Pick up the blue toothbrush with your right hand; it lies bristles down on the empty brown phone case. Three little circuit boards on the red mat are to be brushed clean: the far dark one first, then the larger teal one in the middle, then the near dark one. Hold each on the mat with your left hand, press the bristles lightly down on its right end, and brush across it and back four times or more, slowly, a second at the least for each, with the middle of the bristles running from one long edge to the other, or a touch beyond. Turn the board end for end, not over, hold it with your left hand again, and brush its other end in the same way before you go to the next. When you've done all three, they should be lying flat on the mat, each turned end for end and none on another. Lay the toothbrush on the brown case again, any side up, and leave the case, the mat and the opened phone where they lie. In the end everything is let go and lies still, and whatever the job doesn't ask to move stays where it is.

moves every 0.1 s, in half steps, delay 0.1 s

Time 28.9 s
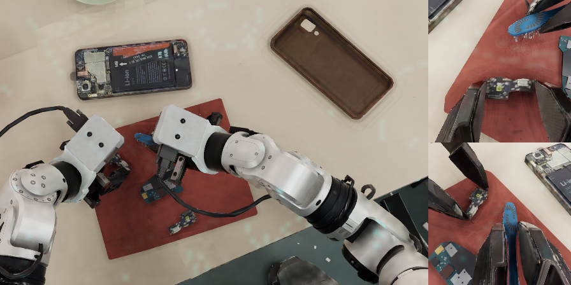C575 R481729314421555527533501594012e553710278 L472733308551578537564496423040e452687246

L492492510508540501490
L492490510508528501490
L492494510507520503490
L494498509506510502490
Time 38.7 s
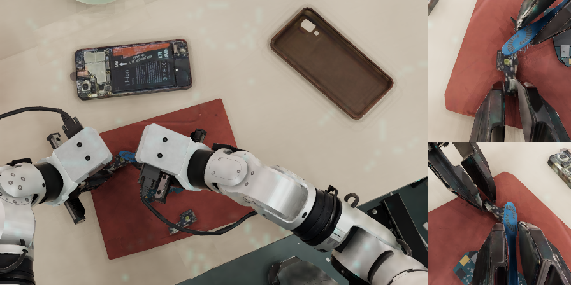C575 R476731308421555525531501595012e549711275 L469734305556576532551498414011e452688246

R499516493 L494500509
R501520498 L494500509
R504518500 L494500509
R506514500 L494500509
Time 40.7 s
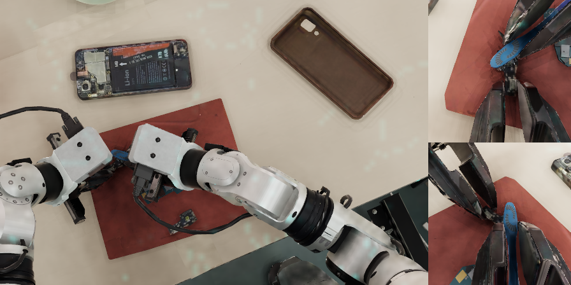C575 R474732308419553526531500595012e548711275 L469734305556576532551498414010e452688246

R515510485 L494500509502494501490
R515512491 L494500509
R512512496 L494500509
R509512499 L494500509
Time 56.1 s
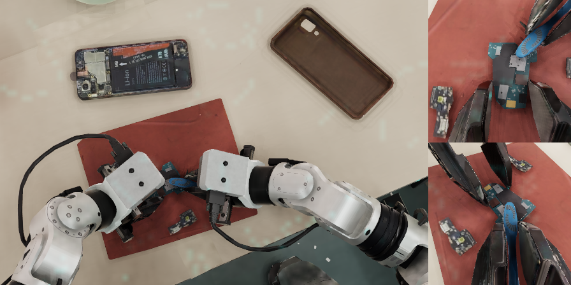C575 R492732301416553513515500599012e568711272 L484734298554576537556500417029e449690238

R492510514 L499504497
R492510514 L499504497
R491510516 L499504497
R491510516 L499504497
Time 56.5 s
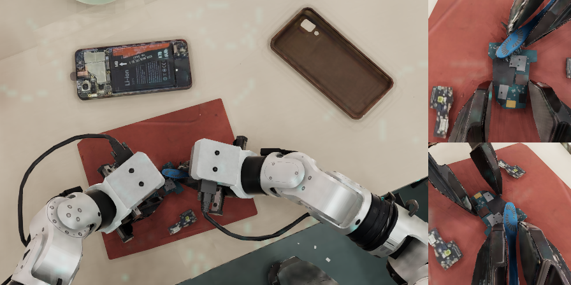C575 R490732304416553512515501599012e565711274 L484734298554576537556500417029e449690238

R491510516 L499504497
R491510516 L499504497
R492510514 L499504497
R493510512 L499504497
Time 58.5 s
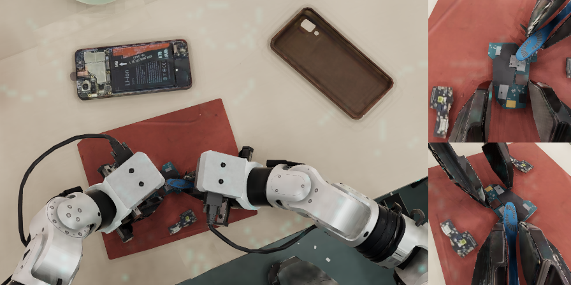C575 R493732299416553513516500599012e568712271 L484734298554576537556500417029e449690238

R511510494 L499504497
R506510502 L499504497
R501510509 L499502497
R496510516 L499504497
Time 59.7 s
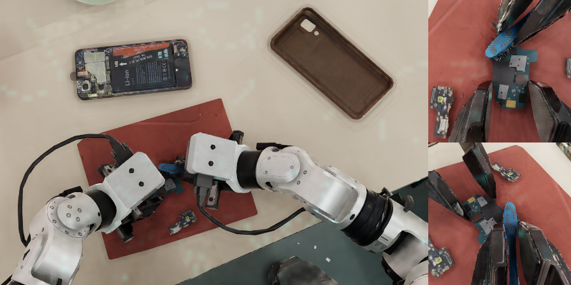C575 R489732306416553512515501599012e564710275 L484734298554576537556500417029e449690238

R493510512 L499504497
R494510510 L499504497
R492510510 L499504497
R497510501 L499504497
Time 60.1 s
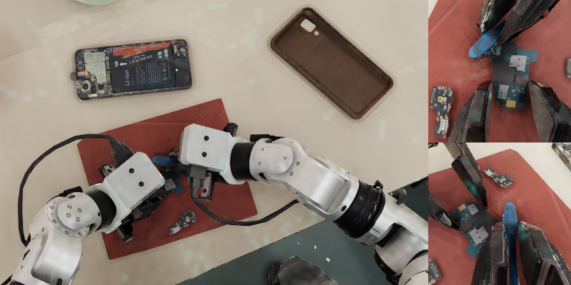C575 R487732308416553512515501599012e562710276 L484734298554576537556500417029e449690238

R506510491 L499504497
R511508483 L499504497
R515508478 L499504497
R516508476 L499504497
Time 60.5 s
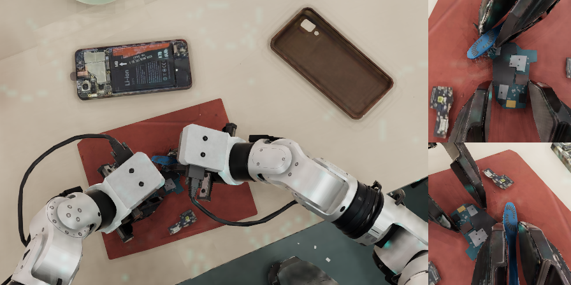C575 R488732307416553513516500599012e562710276 L484734298554576537556500417029e449690238

R516508476 L499504497
R516508476 L499504497
R518508477 L499504497
R518508477 L499504497
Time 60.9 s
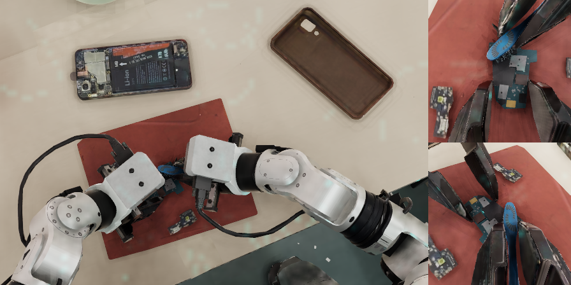C575 R490732304416553513516500599012e565711274 L484734298554576537556500417029e449690238

R518508477 L499504497
R518508477 L499504497
R517508479 L499504497
R516508481 L499504497
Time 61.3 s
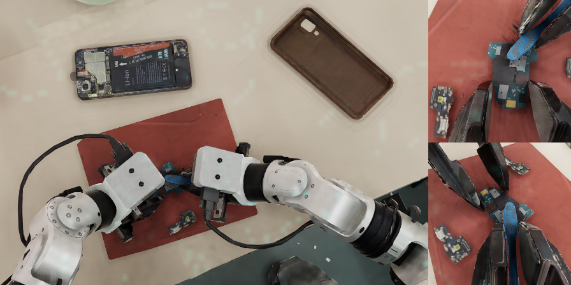C575 R492732300416553513516500599012e568712271 L484734298554576537556500417029e449690238

R515508485 L499504497
R517510485 L499504497
R513510495 L499504497
R507512503 L499504497
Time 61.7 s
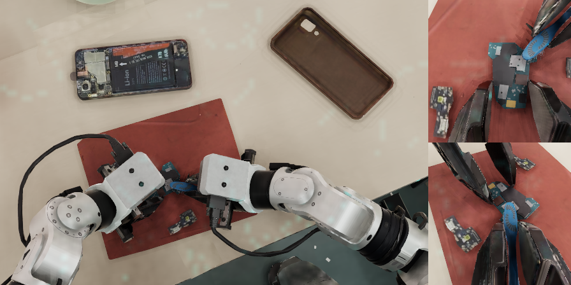C575 R494732299416553513515500599012e569712270 L484734298554576537556500417029e449690238

R501512509 L499504497
R496510516 L499504497
R493510517 L499504497
R491512516 L499504497
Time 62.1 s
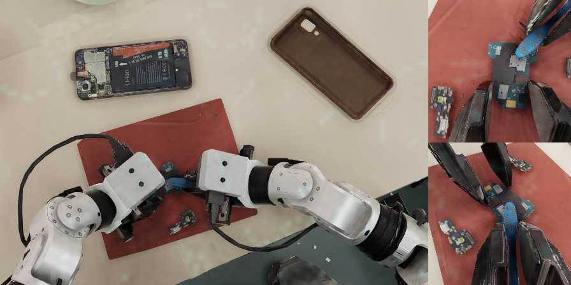C575 R492732301416553513515500599012e567711272 L484734298554576537556500417029e449690238

R492512514 L499504497
R492512514 L499504497
R492510514 L499504497
R492512514 L499504497
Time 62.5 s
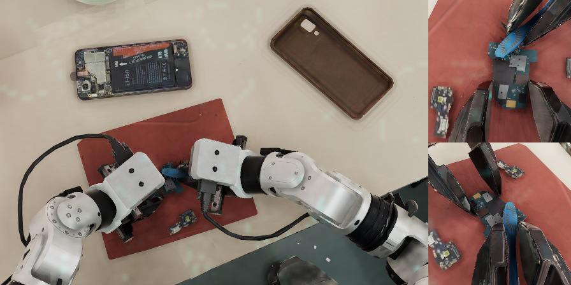C575 R490732304416553513515500599012e565711274 L484734298554576537556500417029e449690238

R492512514 L499504497
R491512516 L499504497
R493510512 L499504497
R494510510 L499504497
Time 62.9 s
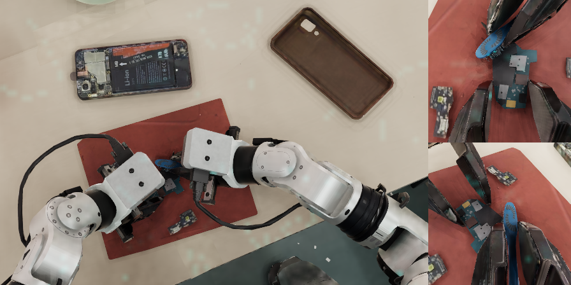C575 R488732307416553512515501599012e562710276 L484734298554576537556500417029e449690238

R494510509 L499504497
R499510502 L499504497
R505510493 L499504497
R511510485 L499504497
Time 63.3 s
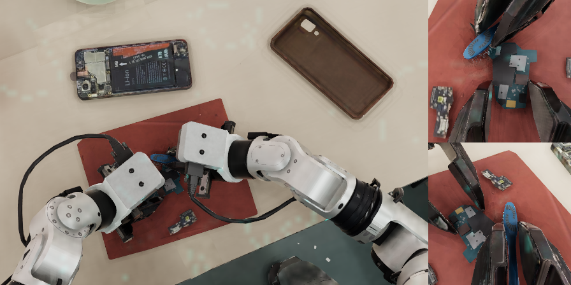C575 R487732308416553513516501599012e562710276 L484734298554576537556500417029e449690238

R515508478 L499504497
R516508476 L499504497
R516508476 L499504497
R516508476 L499504497
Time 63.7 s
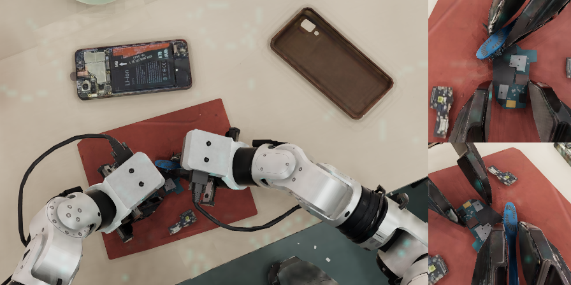C575 R489732306416553514516500599012e564711275 L484734298554576537556500417029e449690238

R517510474 L499504497
R518508477 L499504497
R518508477 L499504497
R518508477 L499504497
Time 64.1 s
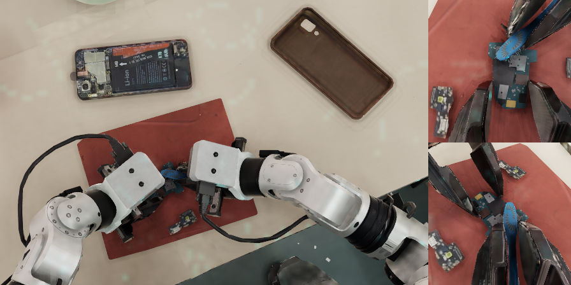C575 R491732302416553513516500599012e566712272 L484734298554576537556500417029e449690238

R518508477 L499504497
R516508481 L499504497
R516510483 L499504497
R517510485 L499504497
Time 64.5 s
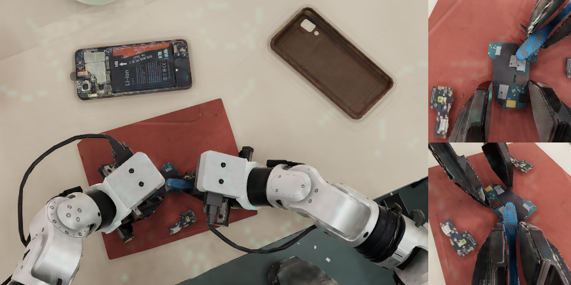C575 R493732299416553513516500599012e568712270 L484734298554576537556500417029e449690238

R513510495 L499504497
R507512503 L499504497
R500512511 L499504497
R496510516 L499504497
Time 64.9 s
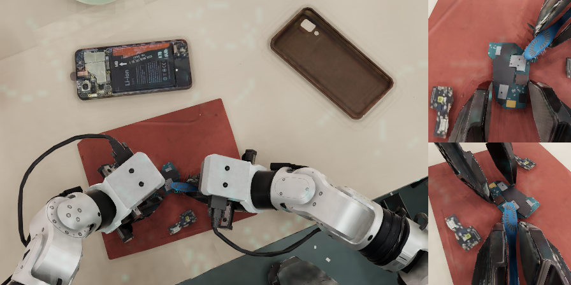C575 R493732299416553512515500599012e569712270 L484734298554576537556500417029e449690238

R493512517 L499504497
R492510514 L499504497
R492512514 L499504497
R492512514 L499502497
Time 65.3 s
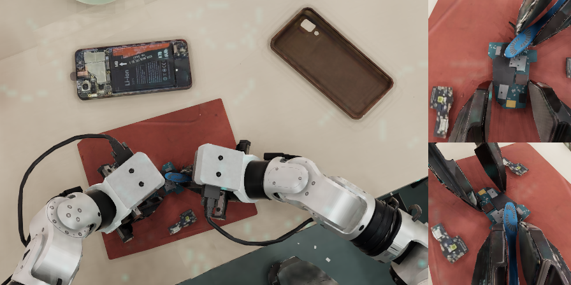C575 R491732303416553513515500599012e566711273 L484734298554576537556500417029e449690238

R492512514 L499504497
R492512514 L499504497
R491512516
R491512516 L499504497
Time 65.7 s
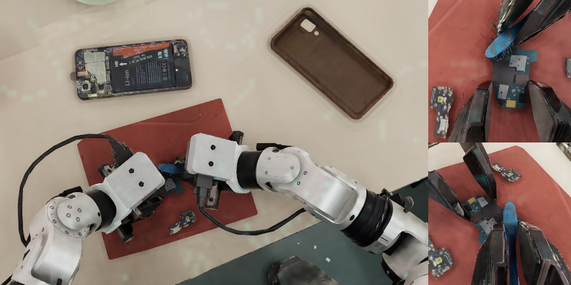C575 R489732306416553513515500599012e564711275 L484734298554576537556500417029e449690238

R493512512 L499504497
R494510510 L499504497
R494510509 L499504497
R500510500 L499504497
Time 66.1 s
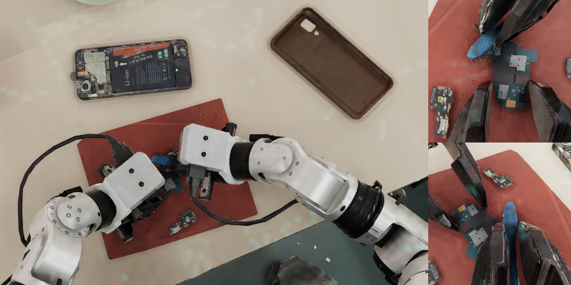C575 R487732308416553512515501599012e562710276 L484734298554576537556500417029e449690238

R506510491 L499504497
R511510485 L499504497
R515510478 L499504497
R516508476 L499504497
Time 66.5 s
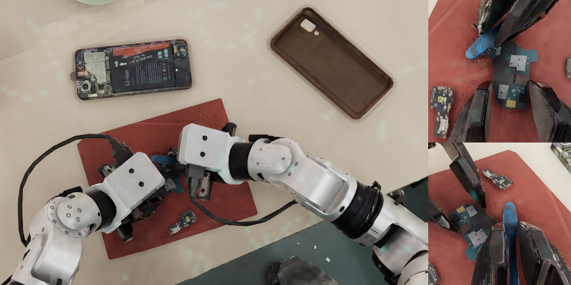C575 R488732307416553513516500599012e562710276 L484734298554576537556500417029e449690238

R517508474 L499504497
R519510475 L499504497
R517510474 L499504497
R518508477 L499504497
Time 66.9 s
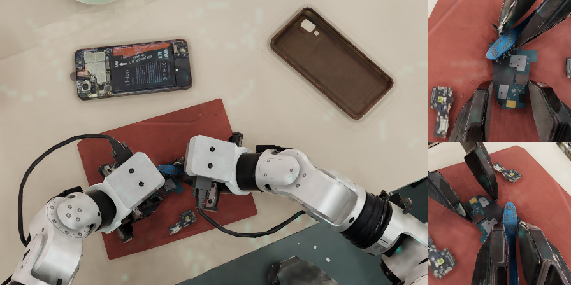C575 R490732303416553513516500599012e565711273 L484734298554576537556500417029e449690238

R518508477 L499504497
R518508477 L499504497
R518508477 L499504497
R516508481 L499504497
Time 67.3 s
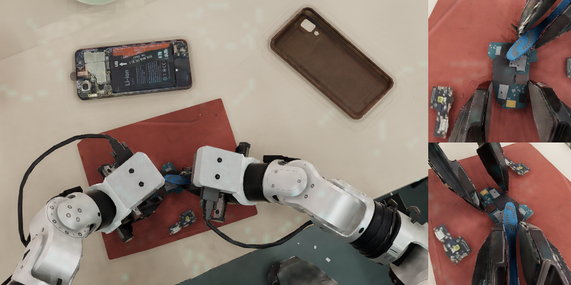C575 R492732300416553513516500599012e567712271 L484734298554576537556500417029e449690238

R516510483 L499504497
R517510485 L499504497
R511510494 L499504497
R507512503 L499504497
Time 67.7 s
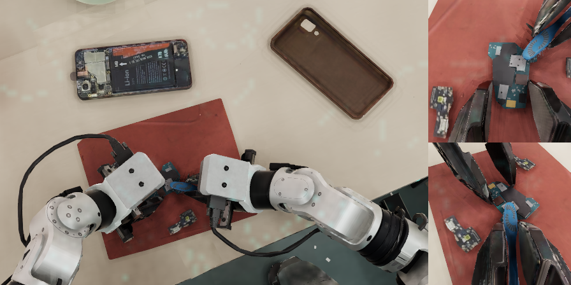C575 R494732299416553513515500599012e569712270 L484734298554576537556500417029e449690238

R501512509 L499504497
R496512516 L499504497
R493512517 L499504497
R493512517 L499504497
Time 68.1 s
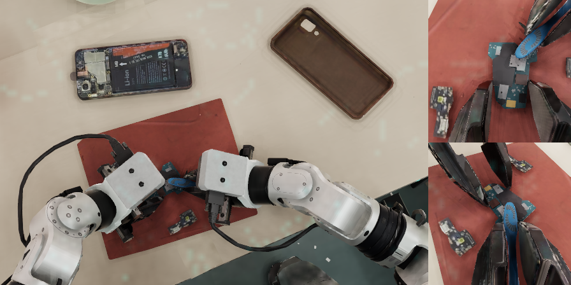C575 R492732301416553513515500599012e567712272 L484734298554576537556500417029e449690238

R492512514 L499504497
R492512514 L499502497
R492512514 L499504497
R492512514 L499504497
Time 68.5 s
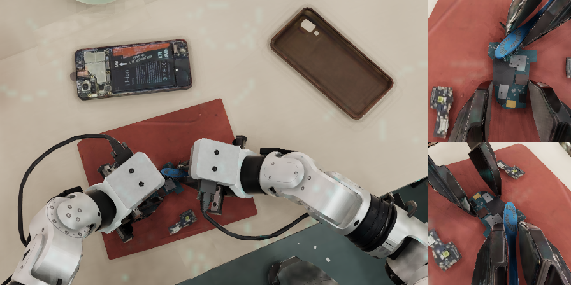C575 R490732305416553513515500599012e565711274 L484734298554576537556500417029e449690238

R493512512
R495512513 L499504497
R495512511 L499504497
R496512509 L499504497
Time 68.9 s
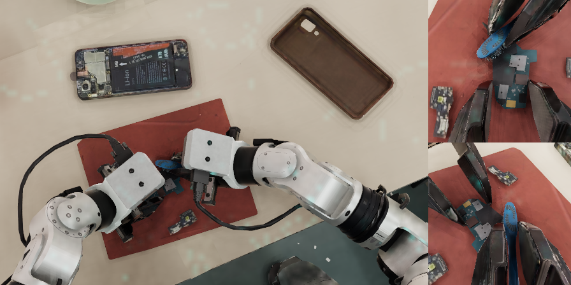C575 R488732307416553512515501599012e563710276 L484734298554576537556500417029e449690238

R497510507 L499504497
R496508505 L499504497
R498508504 L499504497
R502508501 L499504497
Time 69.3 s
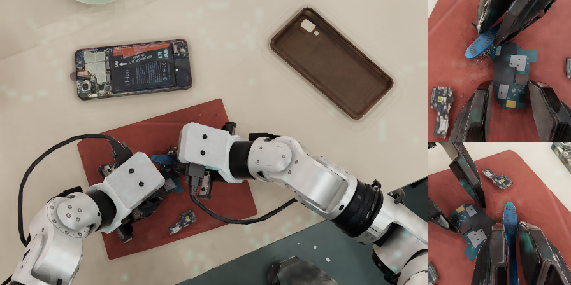C575 R487732308416553512515501599012e561710277 L484734298554576537556500417029e449690238

R503508499 L499504497
R503508499 L499504497
R503508499 L499504497
R503506499 L499504497
R503506499
R503506499 L499504497
R508496497
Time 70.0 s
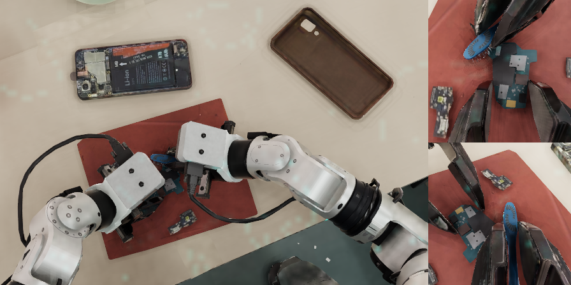C575 R487732308416554512515501599012e561710277 L484734298554576537556500417029e449690238

R514486497 L500502500
R533472494
R546460493
R548466489 L501492498
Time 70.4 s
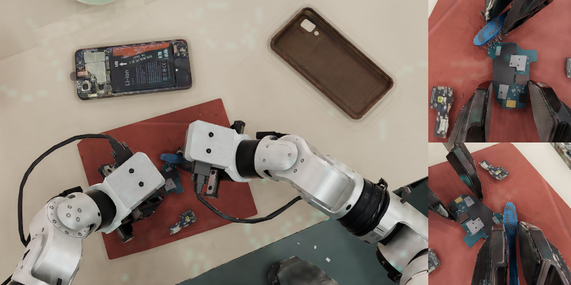C575 R493730308419557513517502599012e565709276 L484734298554576537556500417029e449689238

R545480490502498505490 L499480497
R531492493502498505490 L499476502498514499490
R516492498504496506490 L498472510501530498490
R503490499503496508490 L497478523507544499490
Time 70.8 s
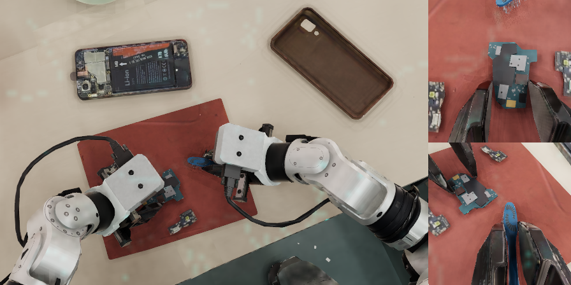C575 R500730306419557512516502599012e571709274 L484732297558577527547496412029e450688241

R500490500502498505490 L496486520508554501490
R499492502 L495494517508550501490
R499492502 L493496517508542501490
R499492502 L494500515506530500490
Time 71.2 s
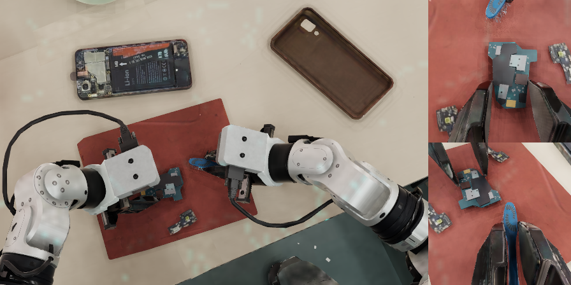C575 R500730306418556512516502599012e571709274 L484733298564576511522496403029e452688247

R499492502 L494504515508520501490
R497492501 L497504514508510501490
R498494499 L498504514508504501490
L499502513506500500490
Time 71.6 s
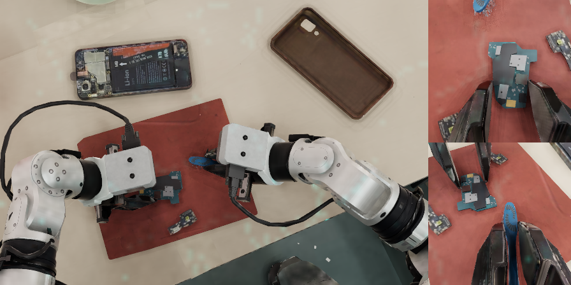C575 R500729307418556513516502599012e572709274 L484734298565576505512496401029e454689250

L499502513
L501498513506498502514
L501494513506498502513
L500478515506498502509
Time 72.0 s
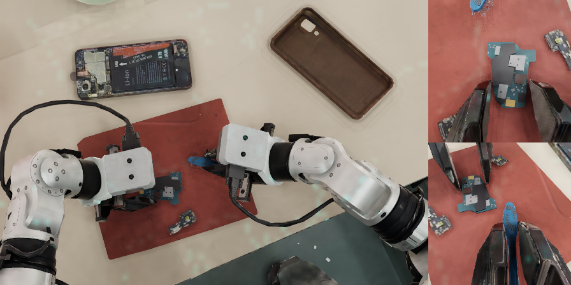C575 R500729307418555512516501599012e572709274 L484734297565576504511496401039e454689250

L500464517506496500500
L499462513506480500500
L504464510509466499500
L513470512510442497500
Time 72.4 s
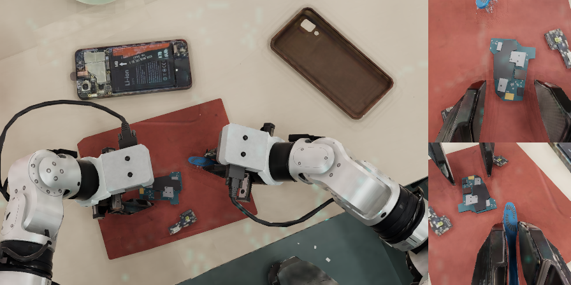C575 R500729307418555512516501599012e572709274 L482732297561578511522496403040e452688247

L517476511508424497500
L517478511508412497534
L515478511509410499534
L510476513508410501519
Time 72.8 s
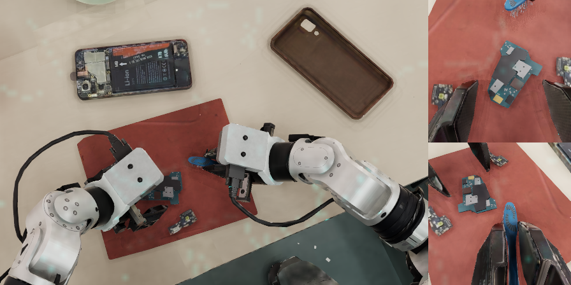C575 R500729307418555512516501599012e572709274 L485732297548578540567496426071e451691239

L505476515506410502500
L500476515506410502500
L491478511505408504500
L482484508504418506500
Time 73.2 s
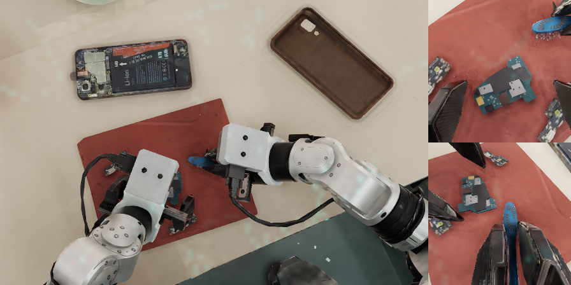C575 R500729307418555512516501599012e572709274 L488731300519578560596498473073e460704239

L478494506502428505500e548530504
L483502506503444503500e516510498
L500508506503460499500
L504504506503478499500
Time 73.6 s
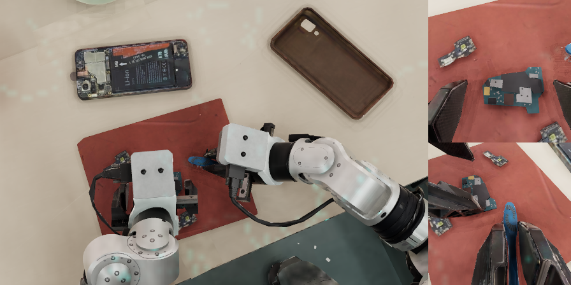C575 R500729307418555512516501599012e572709274 L486732300495578563600500508073e469711240

L500496506502490501500
L498494504
L503494503
L505492504
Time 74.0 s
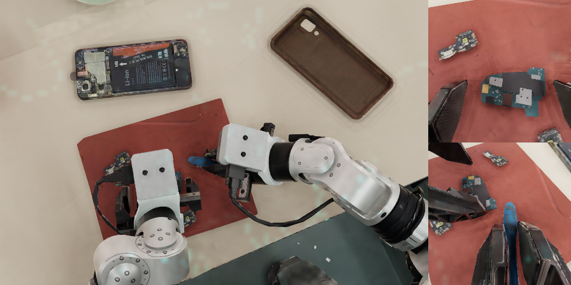C575 R500729307418555512516501599012e572709274 L485732300492578562599501512073e471712240

L504492506
L505494504
L504496502
L504498502
